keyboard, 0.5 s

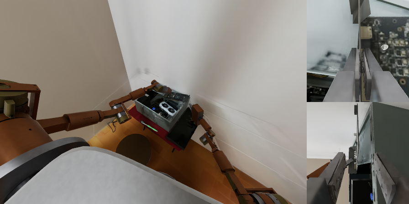R 291 698 565, -22 18 96, 17 98 -14, 27. L 101 720 763, 41 80 43, 86 -18 -48, 2. Base. Head 23 49. Camera 919, -3 74 67, 100 4 0

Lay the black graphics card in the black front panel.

R> x1 L> d2 s5 x2
